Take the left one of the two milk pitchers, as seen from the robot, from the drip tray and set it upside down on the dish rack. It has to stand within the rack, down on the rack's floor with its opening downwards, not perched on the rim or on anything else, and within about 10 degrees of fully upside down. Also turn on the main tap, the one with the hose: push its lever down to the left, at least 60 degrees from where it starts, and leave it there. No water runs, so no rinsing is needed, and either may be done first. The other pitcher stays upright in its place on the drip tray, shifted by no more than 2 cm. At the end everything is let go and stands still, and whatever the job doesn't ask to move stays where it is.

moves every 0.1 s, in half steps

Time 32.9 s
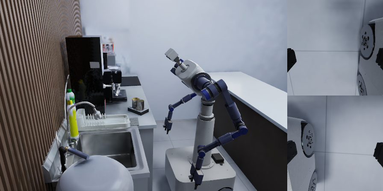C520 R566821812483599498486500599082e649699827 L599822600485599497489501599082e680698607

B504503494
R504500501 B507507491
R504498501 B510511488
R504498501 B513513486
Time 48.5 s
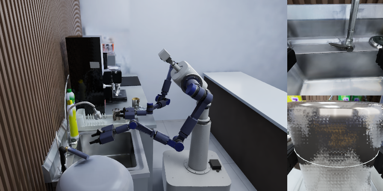C520 R440701678400500492492500600068e555703760 L412694564405531492491499600082e559711574

R502522500
R502518500
R500514500
R500512500
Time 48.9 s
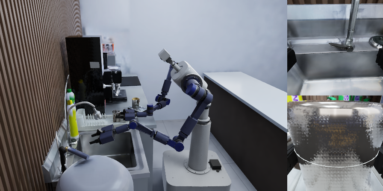C520 R440704678400500492492500600068e555703760 L412694564405531492491499600082e559711574

R500512500
R500506500
hold
hold
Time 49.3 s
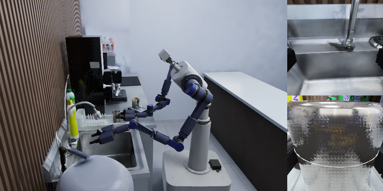C520 R440704678400499492492499600068e555703760 L412694564405531492491499600082e559711574

hold
R500502500500500498515
R500502500500500498515
R500500500500500500512
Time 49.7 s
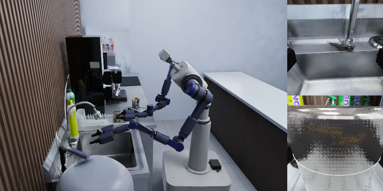C520 R440705678400500492492500600081e555703760 L412694564405531492491499600082e559711574

hold
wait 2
R516494502
R530488502
R552482504
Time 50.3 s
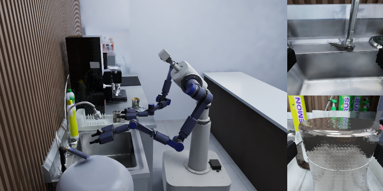C520 R444701678400499492492500600081e557705761 L412694564405531492491499600082e559711574

R568476506
R574476506
R574478506
R574478506
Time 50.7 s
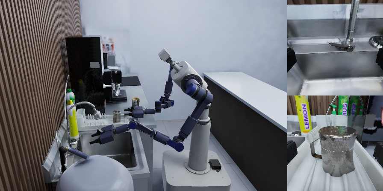C520 R459696679400499492492500600081e567709764 L412694564405531492491499600082e559711574

R572476506
R558482504
R542488504
R522494502
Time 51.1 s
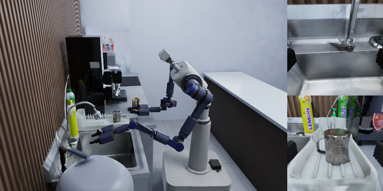C520 R470692680400499492492500600081e573711765 L412694564405531492491499600082e559711574

R506498500
hold
hold
hold
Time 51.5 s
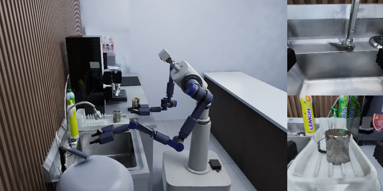C520 R471692679400499491491500600081e573711765 L412694564405531492491499600082e559711574

hold
hold
hold
hold
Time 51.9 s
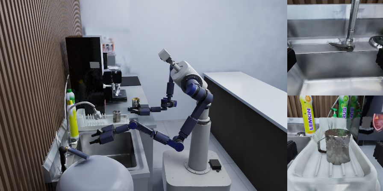C520 R471692679400499491491500600081e573711765 L412694564405531492491499600082e559711574

hold
hold
hold
hold
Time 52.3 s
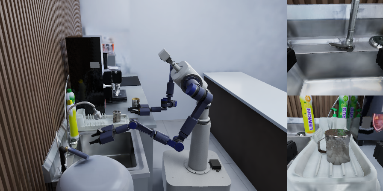C520 R471692679400499491491500600081e573711765 L412694564405531492491499600082e559711574

done
